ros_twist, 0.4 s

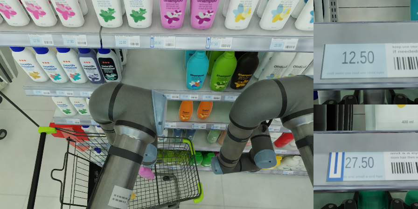R 639 -377 -87, 100 0 -7, 0 -100 0, 38. L 643 71 -89, 100 -1 -8, -1 -100 0, 39. Camera 72 1 749, 52 5 -85, 5 -100 -2

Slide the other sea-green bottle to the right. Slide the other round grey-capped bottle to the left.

right_twist: {linear: {x: -0.003, y: 0.000, z: -0.002}, angular: {x: 0.00, y: 0.00, z: 0.00}}
right_gripper: {position: 0.053}
left_twist: {linear: {x: -0.002, y: -0.001, z: -0.003}, angular: {x: 0.00, y: 0.00, z: 0.00}}
left_gripper: {position: 0.056}
